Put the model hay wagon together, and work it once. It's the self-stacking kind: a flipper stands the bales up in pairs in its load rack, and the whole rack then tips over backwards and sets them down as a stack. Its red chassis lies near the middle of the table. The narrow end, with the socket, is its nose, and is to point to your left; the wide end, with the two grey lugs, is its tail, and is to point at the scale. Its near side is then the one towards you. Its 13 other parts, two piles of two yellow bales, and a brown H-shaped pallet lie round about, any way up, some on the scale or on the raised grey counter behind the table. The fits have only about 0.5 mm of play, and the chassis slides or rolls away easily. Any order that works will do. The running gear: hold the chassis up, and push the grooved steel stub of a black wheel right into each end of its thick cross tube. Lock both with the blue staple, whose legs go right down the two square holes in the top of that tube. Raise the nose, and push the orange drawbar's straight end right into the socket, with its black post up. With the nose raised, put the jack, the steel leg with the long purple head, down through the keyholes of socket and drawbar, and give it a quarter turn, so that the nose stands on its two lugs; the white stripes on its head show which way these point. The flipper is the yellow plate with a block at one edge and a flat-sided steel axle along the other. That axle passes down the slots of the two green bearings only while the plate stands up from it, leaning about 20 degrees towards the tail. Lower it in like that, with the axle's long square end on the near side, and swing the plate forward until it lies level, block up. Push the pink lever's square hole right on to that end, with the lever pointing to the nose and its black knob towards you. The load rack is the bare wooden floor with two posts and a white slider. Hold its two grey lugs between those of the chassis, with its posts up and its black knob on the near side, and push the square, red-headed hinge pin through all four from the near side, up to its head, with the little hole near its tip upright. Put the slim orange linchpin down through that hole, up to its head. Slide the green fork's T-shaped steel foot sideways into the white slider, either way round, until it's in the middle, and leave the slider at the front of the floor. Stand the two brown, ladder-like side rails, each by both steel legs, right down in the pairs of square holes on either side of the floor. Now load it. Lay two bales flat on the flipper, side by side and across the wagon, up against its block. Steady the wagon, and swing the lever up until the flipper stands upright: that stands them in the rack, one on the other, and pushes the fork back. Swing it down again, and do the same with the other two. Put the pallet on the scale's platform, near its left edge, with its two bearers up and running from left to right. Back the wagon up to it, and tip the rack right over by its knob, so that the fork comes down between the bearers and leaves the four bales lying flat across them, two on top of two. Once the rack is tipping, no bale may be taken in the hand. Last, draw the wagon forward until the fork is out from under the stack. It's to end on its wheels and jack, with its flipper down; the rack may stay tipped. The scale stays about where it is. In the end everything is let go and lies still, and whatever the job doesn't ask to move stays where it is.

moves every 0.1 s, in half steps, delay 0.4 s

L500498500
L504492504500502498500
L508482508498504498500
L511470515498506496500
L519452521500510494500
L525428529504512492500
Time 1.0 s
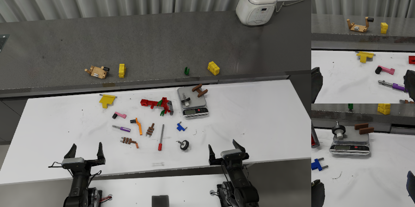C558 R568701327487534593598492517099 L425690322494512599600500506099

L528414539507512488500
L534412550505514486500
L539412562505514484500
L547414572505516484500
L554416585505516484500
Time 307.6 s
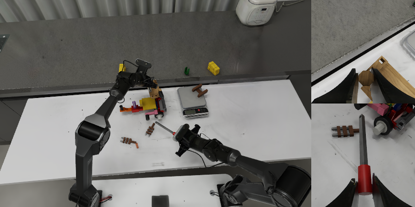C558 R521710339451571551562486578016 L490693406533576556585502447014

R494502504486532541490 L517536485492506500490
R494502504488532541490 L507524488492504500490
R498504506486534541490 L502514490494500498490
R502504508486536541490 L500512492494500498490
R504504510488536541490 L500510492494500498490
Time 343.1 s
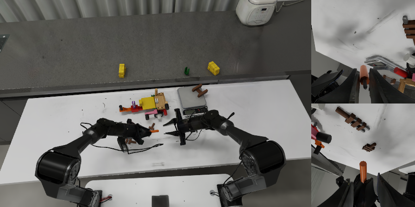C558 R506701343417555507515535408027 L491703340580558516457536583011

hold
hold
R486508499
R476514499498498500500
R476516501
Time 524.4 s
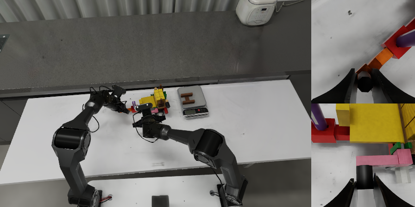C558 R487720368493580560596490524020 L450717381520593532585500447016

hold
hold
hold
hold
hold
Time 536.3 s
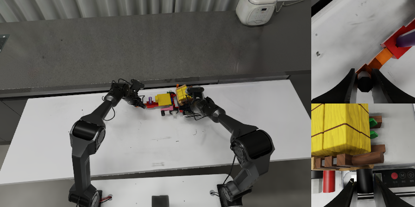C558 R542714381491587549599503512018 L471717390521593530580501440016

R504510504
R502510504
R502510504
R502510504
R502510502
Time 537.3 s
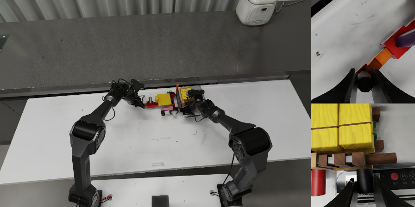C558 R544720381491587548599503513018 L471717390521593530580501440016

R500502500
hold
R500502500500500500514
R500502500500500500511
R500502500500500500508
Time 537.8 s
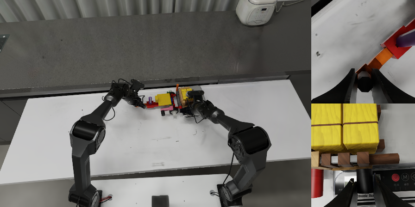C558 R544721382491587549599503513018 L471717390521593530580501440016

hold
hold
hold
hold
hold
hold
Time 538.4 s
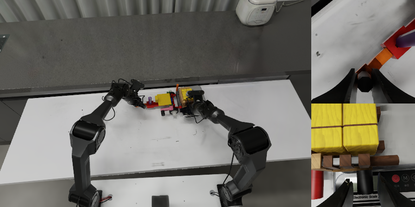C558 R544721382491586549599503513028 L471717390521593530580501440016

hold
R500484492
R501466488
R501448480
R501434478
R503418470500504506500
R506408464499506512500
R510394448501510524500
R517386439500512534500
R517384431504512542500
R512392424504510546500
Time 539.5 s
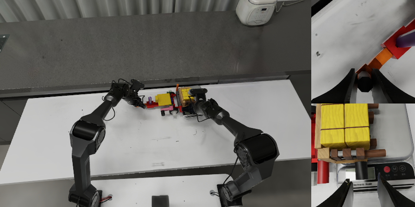C558 R545709377491587549599505511028 L471717390521593530580501440016

R505400428506508546500
R499404436510506547500
R494426452510502539500
R492444466509500530500
R489472483503500520500
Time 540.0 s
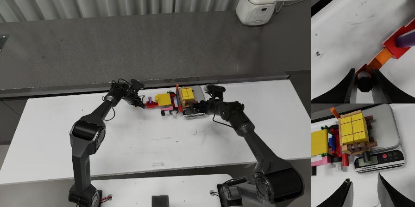C558 R550686366475580555596527504028 L471717390521593530580501440016

R486490495499500514500
R486500501495498512500
R486504503496498510500
R486502503496498510500
R486502503496500510500
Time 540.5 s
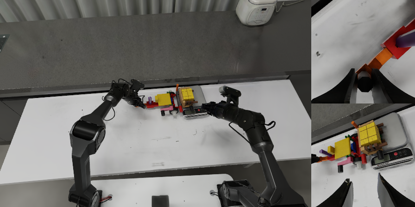C558 R551673357463569562590544504028 L471717390521593530580501440016

R490504504496500508500
R494506504
R496504504
hold
hold
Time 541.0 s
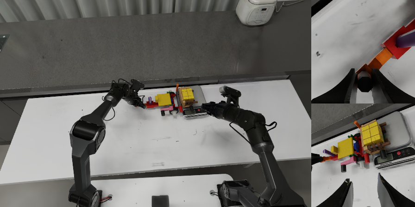C558 R550672357461569561588547504028 L471717390521593530580501440016

hold
hold
L492498500
L482496499500500504490
L474496497
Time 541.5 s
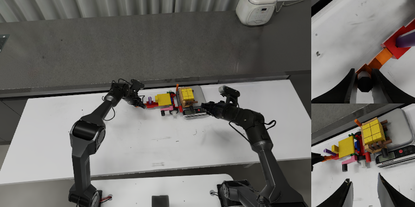C558 R549673357460569560588548503028 L471717390521593530580501440016

L464496496500500500490
L456498494
L452498494
L454498494
L456496494
L456498492
L456498492
L458498492
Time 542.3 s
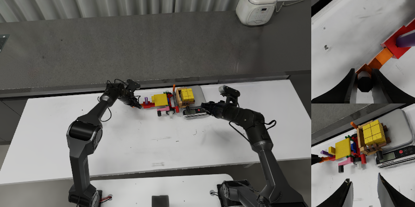C558 R549673357460569560588548503028 L466717389521593530579501439016

L460496492
L462496492
L464498492500498502490
L472498495
L476498495
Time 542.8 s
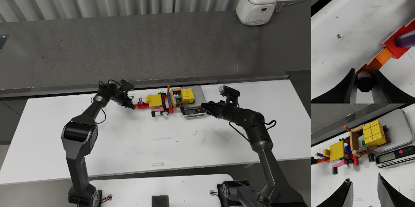C558 R549673357460569560588548503028 L458717388521593530579501439016

L476498493
L474498493
L476498495
L482498495
L488498495
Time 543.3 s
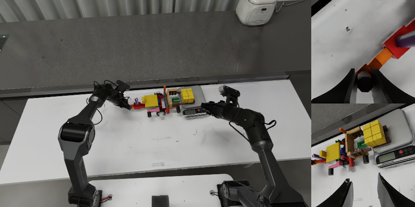C558 R549673357460569560588548503028 L453717388521593530579502439016

L490498496
L492498496
L492500496
L492502496500500498490
L496502498
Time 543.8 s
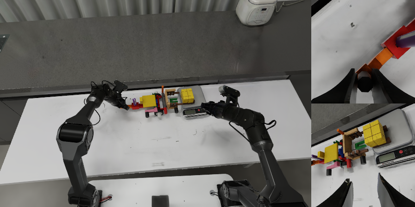C558 R549673357460569560588548503028 L451717388521593530579502439016

hold
hold
hold
hold
hold
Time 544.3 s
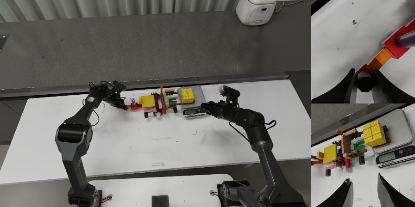C558 R549673357460569560588548503028 L449717387521593530580501439016

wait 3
L502502500500500500514
L502502500500500500514
L502502498500500500511
L502502498
L502504498
hold
hold
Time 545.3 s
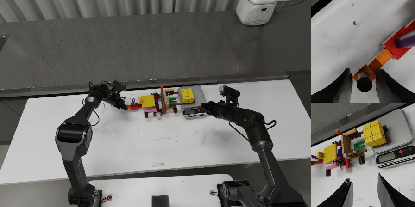C558 R549673357460569560588548503028 L449717387521593531580502440029

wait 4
L494484494
L490468490
L489450483
L485438479
L483430475500494498500
L485426471500488494500
L490422459503476488500
L493422446503468482500
L497428438503462476500
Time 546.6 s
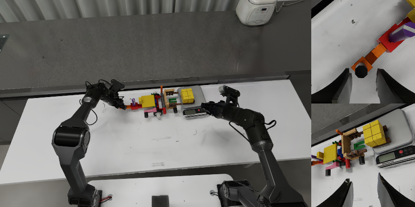C558 R549673357460569560588548503028 L448709384522593530580501439029

L499436438503458472500
L499444442503458470500
L498448448505458470500
L498452454507458470500
L498454456508458468500
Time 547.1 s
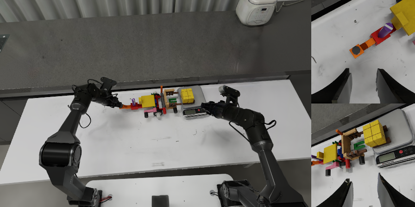C558 R549673357460569560588548503028 L447692373525589539590494457029

L496458458508458468500
L496460460508458466500
L494464464510460466500
L494466466510460466500
L493472476510466468500
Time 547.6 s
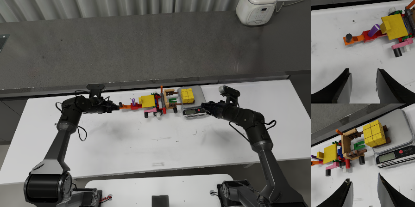C558 R549673357460569560588548503028 L446680360528581552596478482029

L493478484509470472500
L494490500505480482500
L495500512500488490500
L495508520498494494500
L497510522
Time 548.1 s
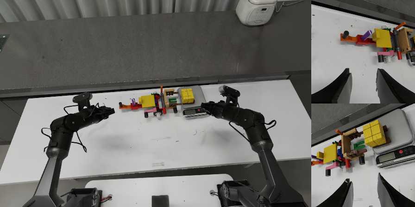C558 R549673357460569560588548503028 L446671349530570565591459502029

L497510522
L497510522
L497510520
L497510516
L498504510
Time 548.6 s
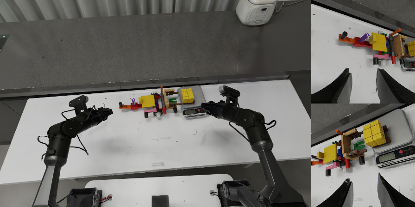C558 R549673357460569560588548503028 L446669348530568567589455505029

L500500504
hold
hold
hold
hold
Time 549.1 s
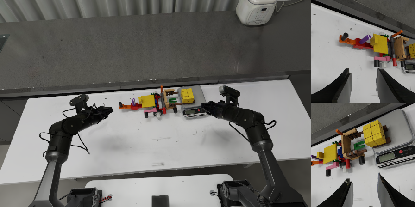C558 R549673357460569560588548503028 L445671351530568567589455507029

hold
hold
hold
hold
hold
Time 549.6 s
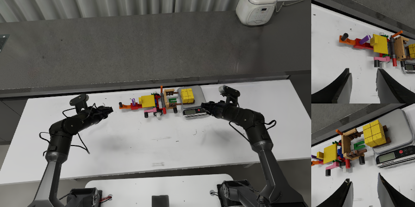C558 R549673357460569560588548503028 L445671351530568567589455507029

hold
hold
hold
hold
hold
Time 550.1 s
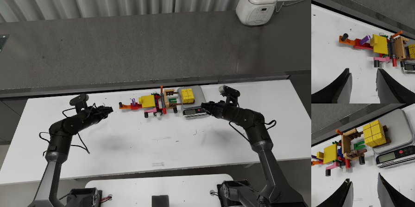C558 R549673357460569560588548503028 L445671351530568567589455507029

done
